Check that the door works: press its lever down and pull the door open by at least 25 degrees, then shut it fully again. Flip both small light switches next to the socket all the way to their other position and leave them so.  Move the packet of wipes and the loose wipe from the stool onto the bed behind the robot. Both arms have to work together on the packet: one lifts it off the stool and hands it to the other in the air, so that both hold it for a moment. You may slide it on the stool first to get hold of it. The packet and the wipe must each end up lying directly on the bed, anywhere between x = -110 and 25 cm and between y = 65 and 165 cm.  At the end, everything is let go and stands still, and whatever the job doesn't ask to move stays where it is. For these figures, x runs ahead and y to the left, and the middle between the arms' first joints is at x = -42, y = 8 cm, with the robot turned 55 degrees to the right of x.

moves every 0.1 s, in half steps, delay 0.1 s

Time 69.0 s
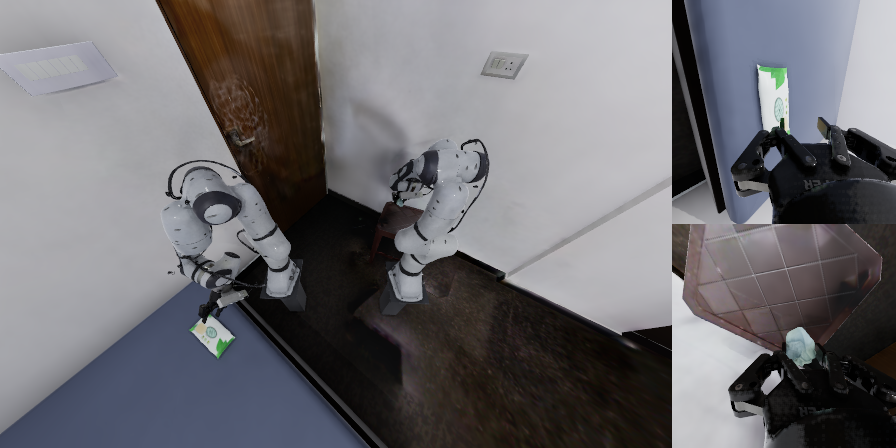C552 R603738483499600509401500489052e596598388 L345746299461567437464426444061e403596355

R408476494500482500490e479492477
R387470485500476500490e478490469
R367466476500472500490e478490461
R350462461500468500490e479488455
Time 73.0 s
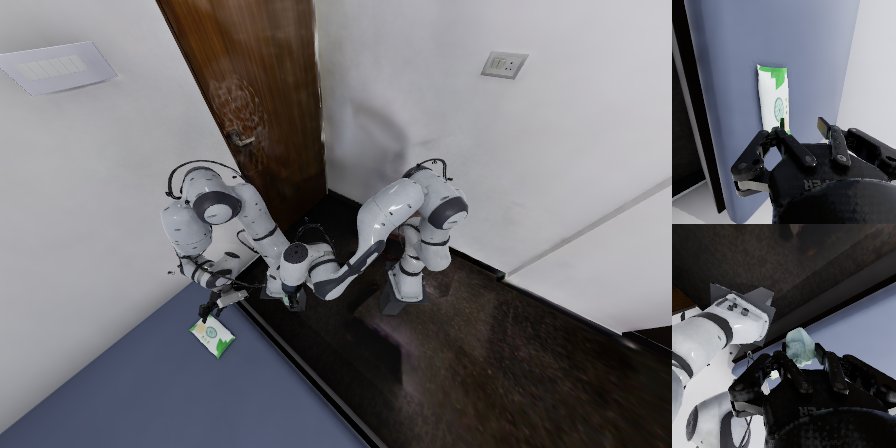C552 R447705305476597492537502407052e566600350 L345746299461567437464426444061e403596355

R446582276495470512490e400582404
R470592276493472512490e416592401
R496600275493472510490e434600396
R519606285491472509490e452606399
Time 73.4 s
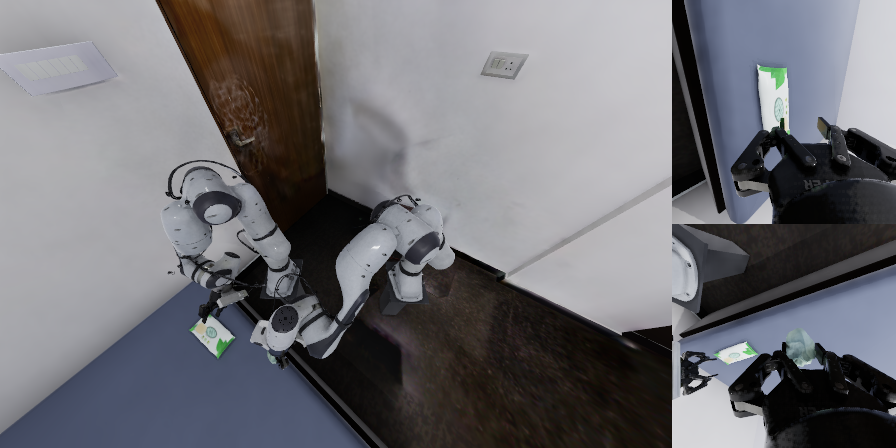C552 R440724257471594482557502418052e547617330 L345746299461567437464426444061e403596355

R536606302492474507490e470608404
R551602321492478507490e485606413
R562594342492480507490e497600424
R564584366492482505490e506592438
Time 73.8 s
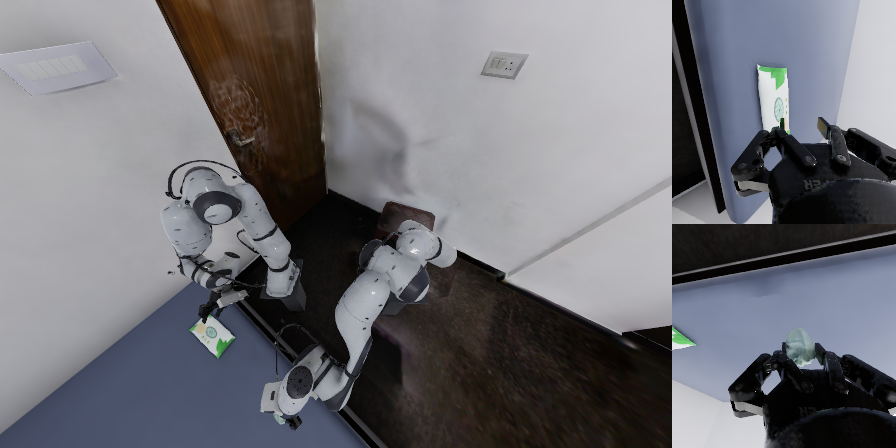C552 R450747216471591471572501430052e542638311 L345746299461567437464426444061e403596355

R561576394494484504490e509580450
R549560419496488504490e510566463
R538542442496490504490e510548475
R520522469496496502490e505526488
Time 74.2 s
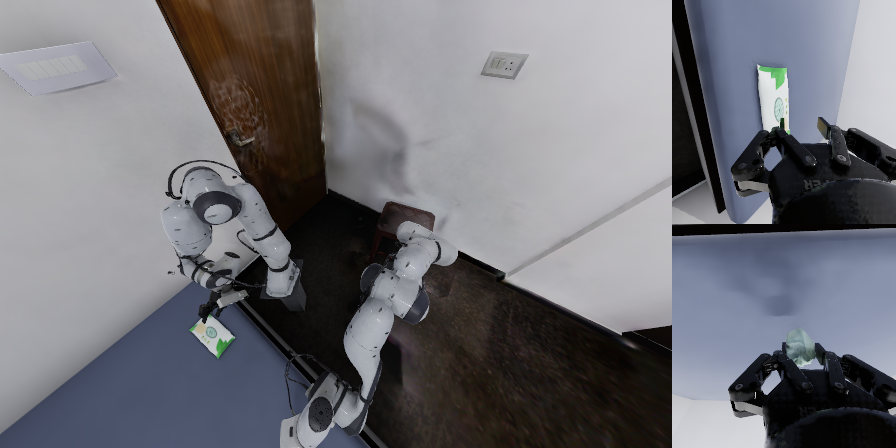C552 R465763194472589463580500439052e544654301 L345746299461567437464426444061e403596355

R502504492e500508498
R496496502
hold
hold
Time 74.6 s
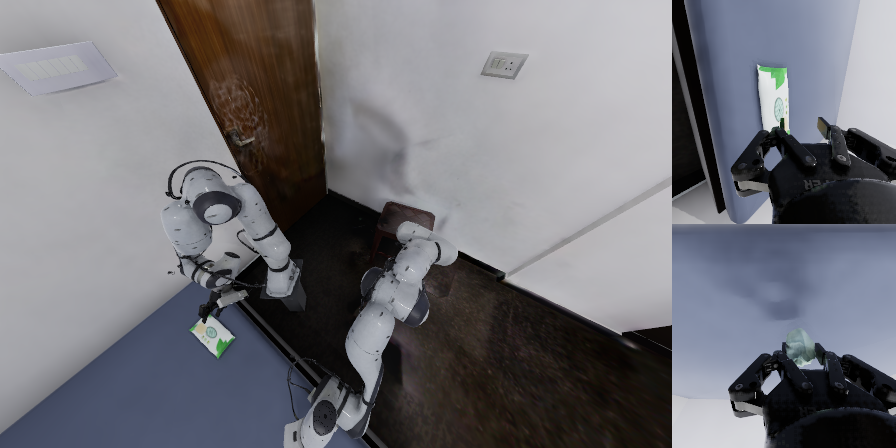C552 R465764193472588463580500439052e544657299 L345746299461567437464426444061e403596355

hold
R502530500
R500560500
R498560498
R494536494
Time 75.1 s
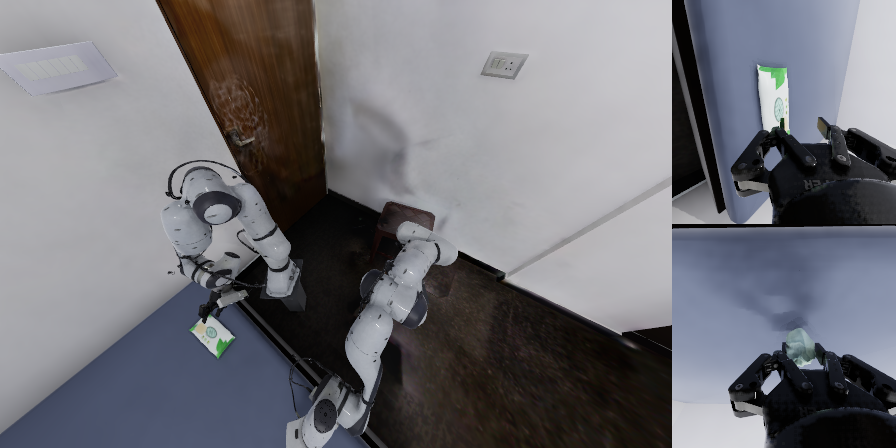C552 R466771193472589463580499440052e544660299 L345746299461567437464426444061e403596355

R496512496
R498512498
R498518498
R496510498500500502523
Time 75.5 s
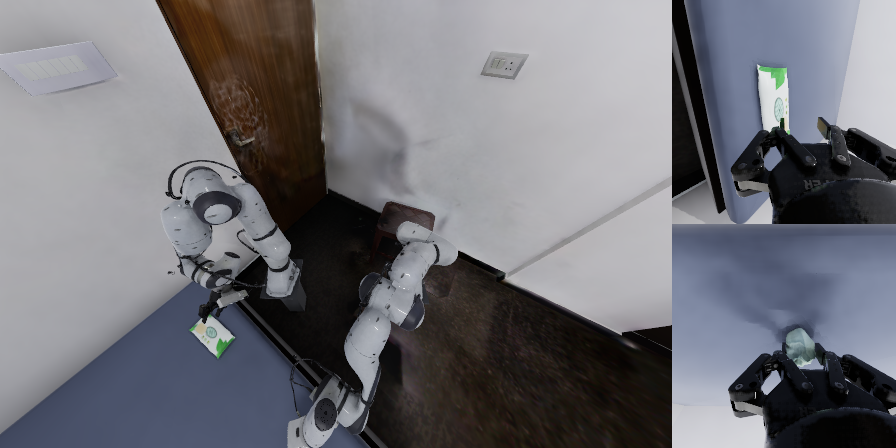C552 R466776193472589463580499440052e544665298 L345746299461567437464426444061e403596355

R496500498500500502523
R498498500500500500523
R500500500500500500517
R500500500500500500508
